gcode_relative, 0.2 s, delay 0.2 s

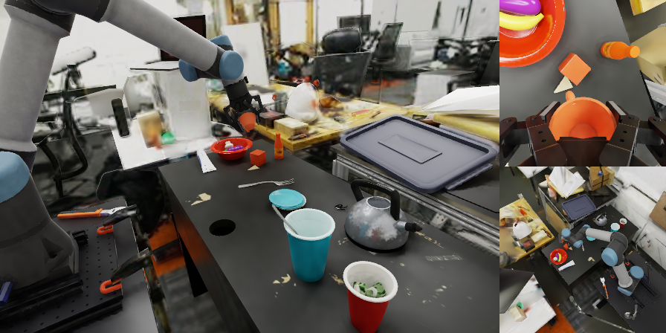R 669 222 169, 21 -17 -96, 85 -46 27, 54. Camera 206 -642 462, 42 80 -43, 87 -49 -9

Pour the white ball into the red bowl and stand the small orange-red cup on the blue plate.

G91 G1 X5.0 Y-45.1 Z-24.3 A7.1 B-4.0 C-6.4 S53.5
